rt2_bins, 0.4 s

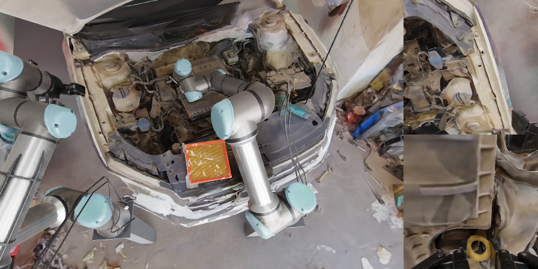R 734 93 91, 51 19 -84, -34 94 0, 34. L 380 456 416, 47 2 -88, -4 100 0, 87. Camera -192 -3 1046, 51 -3 -86, -6 -100 0

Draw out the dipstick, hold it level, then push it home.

0 128 128 125 128 128 128 254 128 128 128 128 128 128 0
